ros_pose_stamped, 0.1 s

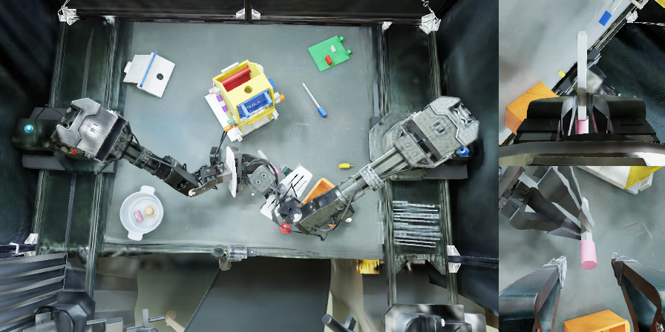R -110 -88 128, 59 22 -77, 70 -62 36, 40. L -75 -63 90, 35 -90 -26, 66 4 75, 9. Camera -267 -11 1064, 19 0 -98, 2 -100 1
right_pose: {position: {x: -0.1099, y: -0.0878, z: 0.1284}, orientation: {x: 0.835, y: 0.436, z: 0.333, w: 0.043}}
right_gripper: {position: 0.0402}
left_pose: {position: {x: -0.0748, y: -0.0631, z: 0.0897}, orientation: {x: 0.688, y: 0.398, z: -0.095, w: 0.600}}
left_gripper: {position: 0.0089}

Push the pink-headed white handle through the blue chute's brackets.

right_pose: {position: {x: -0.1013, y: -0.0850, z: 0.1185}, orientation: {x: 0.830, y: 0.437, z: 0.342, w: 0.051}}
right_gripper: {position: 0.0389}
left_gripper: {position: 0.0000}
